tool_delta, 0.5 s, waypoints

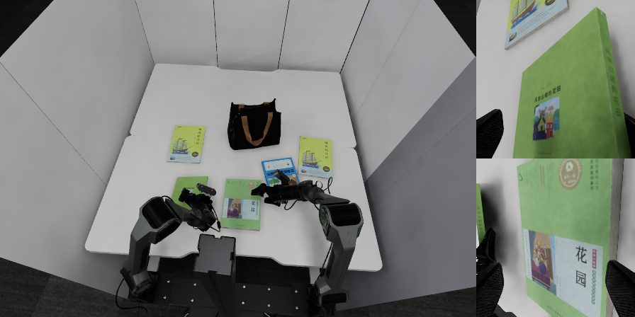R 105 1001 480, -70 68 21, 68 73 -8, 79. L -179 1022 496, -34 58 74, 79 60 -12, 86. Camera 1084, 1 83 56, 100 -1 0

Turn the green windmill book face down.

R500500500500500500501 L495511514508503497509
